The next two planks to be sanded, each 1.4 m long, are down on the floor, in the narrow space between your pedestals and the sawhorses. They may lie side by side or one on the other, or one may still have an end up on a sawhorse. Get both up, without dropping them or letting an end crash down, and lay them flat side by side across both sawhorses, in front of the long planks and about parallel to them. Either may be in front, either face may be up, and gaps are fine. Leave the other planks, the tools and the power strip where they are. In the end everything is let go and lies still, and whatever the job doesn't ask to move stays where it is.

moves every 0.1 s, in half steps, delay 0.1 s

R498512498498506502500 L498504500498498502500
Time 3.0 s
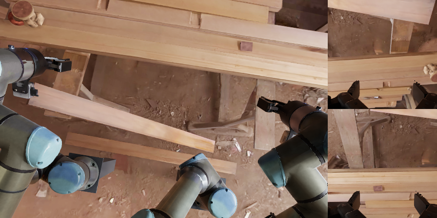C580 R599672284510587548401502517087 L423672316507588547402497520088

R494524499497514505500 L498506500498494502500
R492532500497518507500 L496510501498492502500
R492530500497518505500 L496508503498492502500
R493530497497516505500 L496508501496492503500
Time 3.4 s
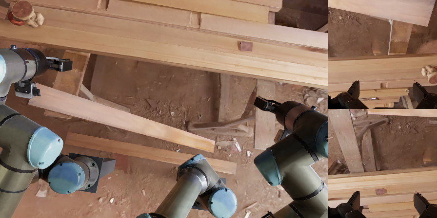C580 R598677283512588546404499526087 L422673316504588546401496516088

R491532498497518505500 L496508503497492505500
R491532498497518507500 L498508502498494502500
R494522499499512504500 L498504502
R494520499499512504500 L498506500498496502500
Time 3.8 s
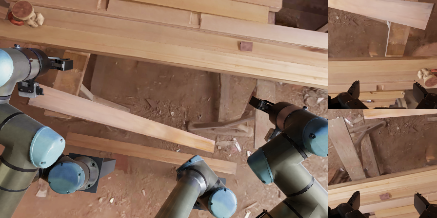C580 R597682283513589543407496536087 L422675317501589545401494513088

R494526499499514504500 L496506501496494503500
R492532500497518507500 L496508503497492505500
R494532499497518507500 L496508503498492502500
R494526499497514505500 L498506502498494502500
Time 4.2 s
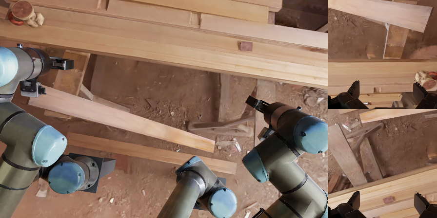C580 R596687283514590541411494545087 L421676317497590544401493508088

R494526499497514505500 L496508501498492502500
R494528499497514505500 L496508501497492505500
R492532500497518507500 L496510501497490505500
R491534498497518507500 L496512503497492505500
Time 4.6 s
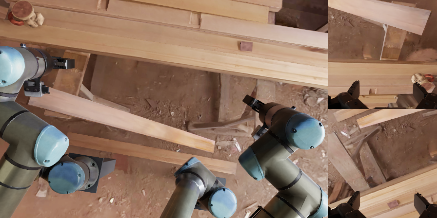C580 R594692282515591538416492554087 L420678317493590542401490504088

R494526499497514505500 L498508502498494502500
R494526499497514505500 L496508503498492502500
R494528499497516505500 L496510501496492503500
R491534498497518507500 L496512503497490505500
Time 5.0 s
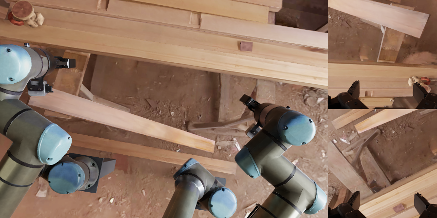C580 R593697282516593534422490562087 L420679317489591540401489499088

R492534500497518507500 L496510503497490505500
R494526499497514505500 L496508503499492504500
R494526499497514505500 L496508501497492505500
R494528499497514505500 L496510501497492505500
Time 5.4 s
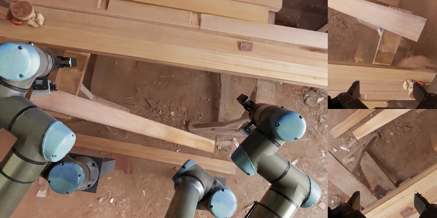C580 R592702282516594531429489570087 L419681317485591538401486494088

R492534500497518507500 L496512501497488505500
R492532500497518507500 L495510503497488505500
R493526497497514505500 L496508503496492503500
R494526499497514505500 L496508503496492503500
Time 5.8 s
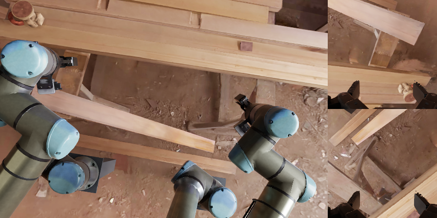C580 R590707282516595528438488577087 L418683318479591535402483487088

R494528499497514505500 L496510501496492503500
R492532500497516505500 L495512503497488505500
R491532498497516505500 L495512503497490505500
R491530498497516505500 L496510503499490504500
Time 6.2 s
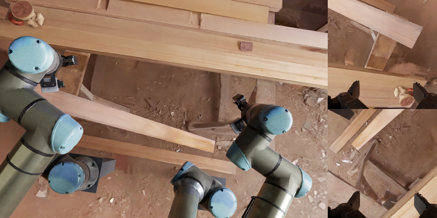C580 R589712281515596525444487582087 L417685318476592532403481483088

R492530500499516506500 L496510503497490505500
R492530500497516505500 L496512503497488505500
R492532500497516505500 L495512503495488505500
R491534498497516505500 L494512501497488505500
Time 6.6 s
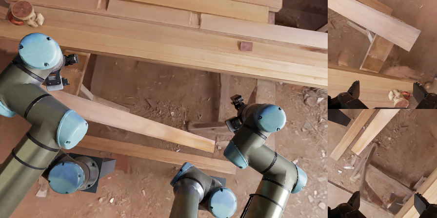C580 R588718281515597521455487588087 L416688318470591528406477476088

R493530497499514506500 L496510503497490505500
R492530500497516507500 L495512503497490505500
R492530500497516507500 L495512503497490505500
R492534500497518505500 L494514501497488505500
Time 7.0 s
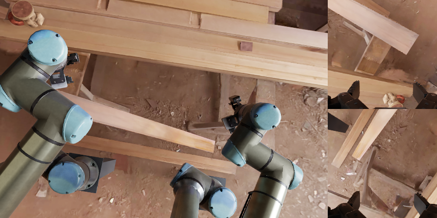C580 R586723281513597519464487593087 L415690319466591523408473470088

R493534497497516505500 L494512501497488507500
R494530499497514505500 L496512503497488505500
R492530500497514505500 L496512503497488505500
R492530500497516505500 L495512503497488505500
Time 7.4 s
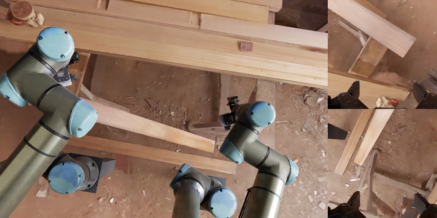C580 R585729281512598516474487596087 L415693319462590519412470464088

R491532498497518507500 L494514501495488505500
R491532498497518507500 L493514504495488505500
R492528500497514505500 L496512503497488505500
R492530500497514505500 L495512503497488505500
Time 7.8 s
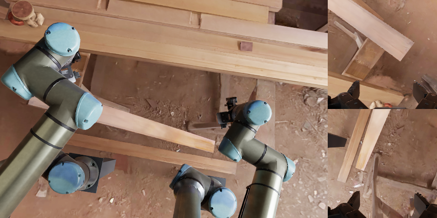C580 R584734280510599513485489598087 L413695319457589513416466458088

R494530499497516505500 L494512501497488507500
R492534500497518507500 L494514501495486507500
R492532500497518507500 L495514503495486507500
R492528500497514505500 L496512503497488505500
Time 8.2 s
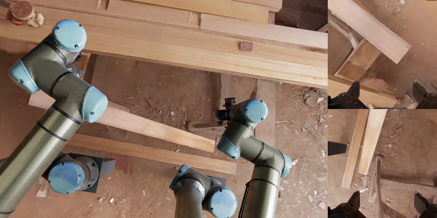C580 R582740280508599510496490599087 L413698319453588507421461452088

R494528499497514505500 L495512503497488505500
R494530499497514505500 L494512501497488505500
R491532498497518507500 L495516503495486505500
R492532500497518507500 L494516501495486505500
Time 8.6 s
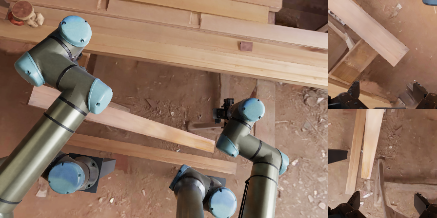C580 R581745280505600508505492600087 L411700320450586502426458448088

R494526499499514504500 L496512503497488505500
R494526499499514504500 L495512503497488505500
R492528500497516505500 L495514503497488505500
R492534500495520507500 L492516502495486507500
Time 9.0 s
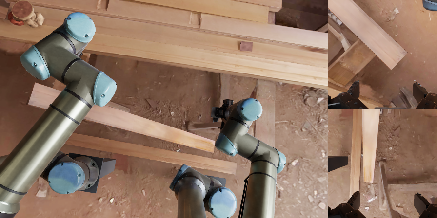C580 R580750280503600506516493599087 L410703320447585495432454443088

R492534500497518507500 L494516501495486507500
R494526499499514504500 L496512503497488505500
R494524499497514505500 L496512503497488505500
R494526499497516505500 L495514503495486505500
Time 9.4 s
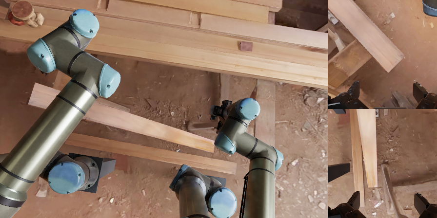C580 R579755280500600505526496597087 L410705320445582489438450439088

R492532500497518507500 L495518503495484507500
R492534500497518507500 L495518503495484505500
R494526499497514505500 L496512501497490505500
R494526499497514505500 L494512501497490505500
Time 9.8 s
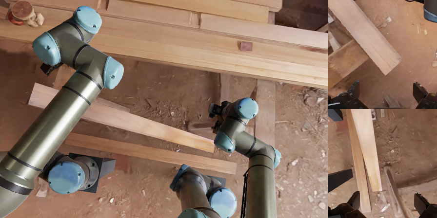C580 R578760280497600503535498594087 L409708320443580482445447435088

R494526501497516505500 L494514501497488505500
R492532500497518507500 L493518504495484507500
R492532500497520507500 L495516503493484508500
R494524499499514504500 L496512503495488505500
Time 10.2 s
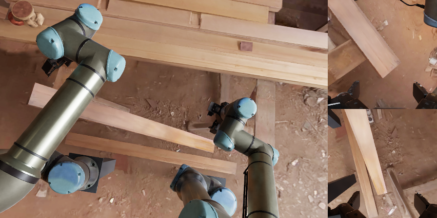C580 R576766280494600502546501589087 L407711321441577474454442433088

R496524501497512505500 L496510503497490505500
R496526499497510505500 L496512501497488505500
R492534500495512507500 L495516503497486505500
R492532500497512507500 L495516503497486505500
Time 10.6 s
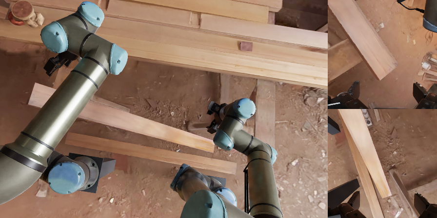C580 R575770280491600500552505585087 L407714321441574468461439431088

R494530499497510505500 L495514503497488505500
R494530499497504505500 L496510501497490505500
R492532500495498505500 L496510501497490505500
R492534500495494505500 L498510502497492505500
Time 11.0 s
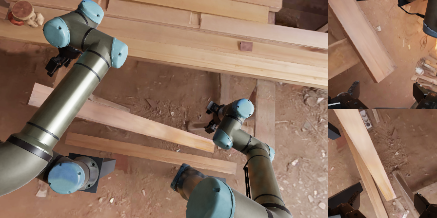C580 R574776280487599498555508583087 L406716321442572463467437430088

R494532501495494503500 L498510502497492505500
R494532501496494503500 L496508503496492503500
R494532501496494503500 L496508501498490502500
R492532502497492505500 L496510503498490502500
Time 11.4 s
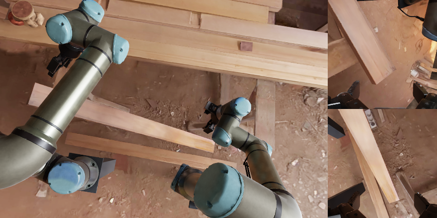C580 R573782280486599495551512585087 L405718321442570458473435429088

R492530500495494505500 L498510500498492502500
R494528501497494505500 L496508503496494503500
R494530501496494503500 L496508501497494505500
R495532503496492503500 L496508503497492505500
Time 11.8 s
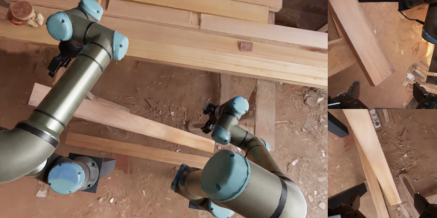C580 R572787280483598492548515587087 L404719322443568454477433429088

R492532502495492503500 L498510502497490505500
R494532501495494505500 L498510502498490502500
R494532501495494505500 L496510501498492502500
R494534501495494505500 L496508501498492502500
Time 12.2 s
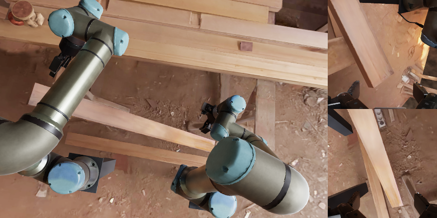C580 R571793280481597488543519588087 L404721322444566450483432429088

R494530501496494503500 L496508503497492505500
R494530501496494503500 L498508502497492505500
R495530503496492503500 L498510502496492503500
R495532503495492505500 L498510502498492502500
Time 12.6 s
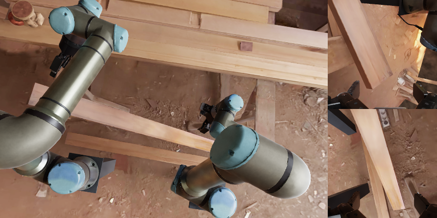C580 R570799280479597485539522589087 L403722322445564446488430430088

R494532501495492505500 L496510503498492502500
R494532501495494505500 L496508501499492504500
R494532501495494503500 L496508501497492505500
R494534501495494503500 L498510502497492505500
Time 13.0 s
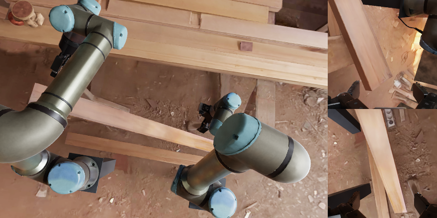C580 R569805281477595481535526590087 L403724322446562443493429430088

R494530501496492503500 L498510502496492503500
R494530501497492505500 L498508502498492502500
R495530503497492505500 L496508501498492502500
R495534503495494505500 L496508503498492502500
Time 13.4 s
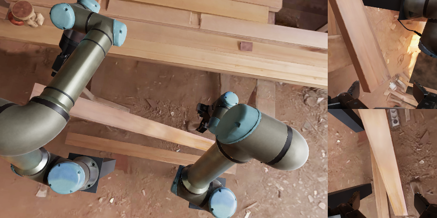C580 R568810281476594477530529591087 L402726322448560439498428431088

R495534503495494503500 L496510501496492503500
R494532501495494503500 L498508502497492505500
R494532501495492505500 L496510501497492505500
R494532501495492505500 L496508503499492504500
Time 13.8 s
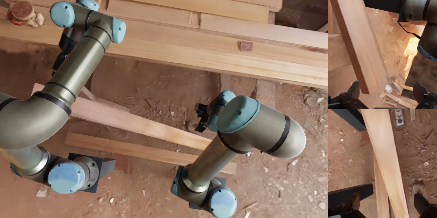C580 R567816281475593473526533591087 L402727322449557436503427432088

R494530501495494505500 L496508501498494502500
R494530499495492505500 L498508502498494502500
R494532501495492505500 L498510502496492503500
R494534501493490506500 L496510503497490505500
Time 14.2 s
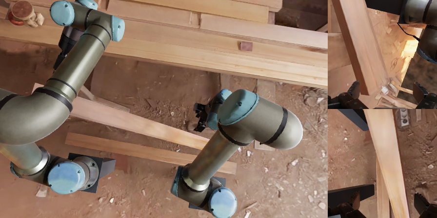C580 R566821281473591469520537591087 L401729323451556433507426433088

R494532501493490506500 L496510503497490505500
R494532501493490506500 L496510501497492505500
R494532501493490506500 L498512502496492503500
R496528501495492505500 L498508500498492502500
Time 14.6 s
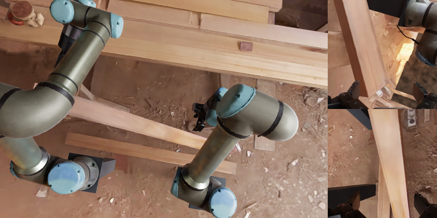C580 R565827282472589464513541590087 L401731323454553429513425435088

R496526501495492505500 L496508503498492502500
R494528501495492505500 L496508501497492505500
R494532501493490506500 L496512503497490505500
R494534501491488508500 L498512502497490505500
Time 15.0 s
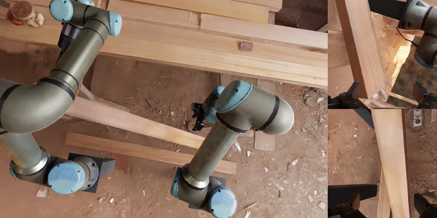C580 R564832282471587459507544589087 L400732323456551426518424437088

R494534501491488508500 L496512503496490503500
R494530501493490506500 L496510503496492503500
R496530501493490506500 L496510501497492505500
R496530501493490506500 L496510501497492505500
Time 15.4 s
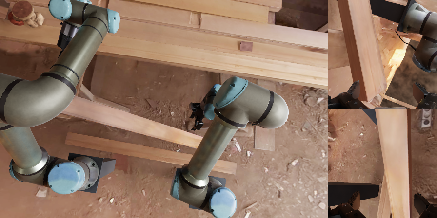C580 R564838283471583453499549587087 L400734323459549423523423440088

R495534503491488508500 L496512501497490505500
R494532501491490506500 L496510503498490502500
R495534503491490506500 L498510502499490504500
R496528501493490506500 L498510502496492503500
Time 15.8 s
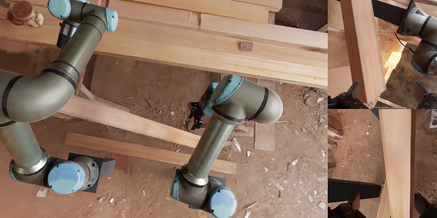C580 R563844283471580447492553584087 L399736323463547420528423443088

R495530503493490506500 L498510502497492505500
R496530503491490506500 L496510503496492503500
R495534503489492506500 L496508503499492504500
R496532503489492506500 L496510501496492503500
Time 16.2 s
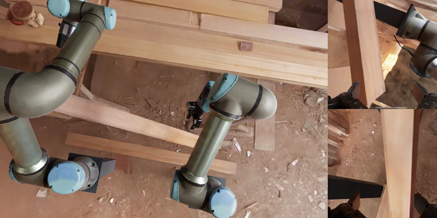C580 R562849284471576441484557581087 L398738324466544417533423446088

R495532503491492504500 L498510500497492505500
R495532503491490504500 L496510501496492503500
R496522501493494504500 L498506502
R496522503493494504500 L498506502498494502500
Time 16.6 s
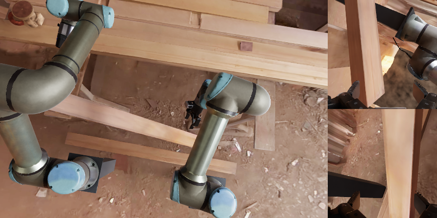C580 R561854285472571436479561576087 L398739324469542415537422449088

R496524503493494504500 L498508502498494502500
R497532505491490506500 L496510503499492504500
R496532503489490506500 L496508501498492502500
R497532505489490506500 L498508502497492505500
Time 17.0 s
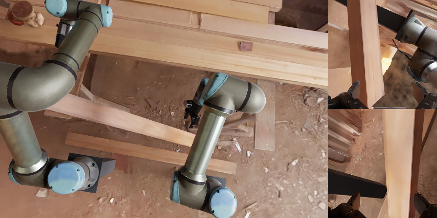C580 R561858286473568431474564573087 L398740324471541413540423450088

R495530503491492504500 L498508500496494503500
R496530503491492504500 L498510502498494502500
R497530505489490504500 L496508501498492502500
R497532507489490506500 L496510503498492502500
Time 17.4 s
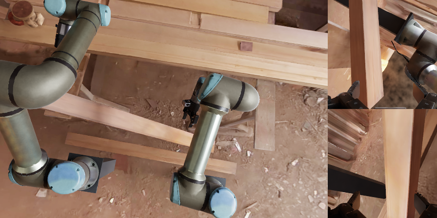C580 R561864287475562425468568566087 L397742324475539411544423454088

R495532507489490506500 L496508503497492505500
R495532505489490506500 L498510502496494503500
R496528503491492504500 L498508502498494502500
R496526503491492506500 L498508500498494502500
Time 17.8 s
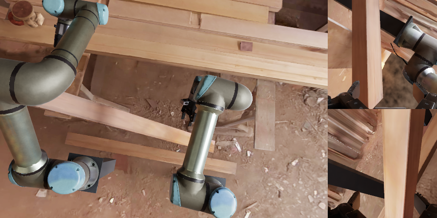C580 R560870288478556420461570559087 L397743324478537410547423457088

R497528505491492506500 L498506502498494502500
R498532509489490506500 L498508502496494503500
R497530507489490504500 L498508502498494502500
R497528505489490504500 L498508500499494504500
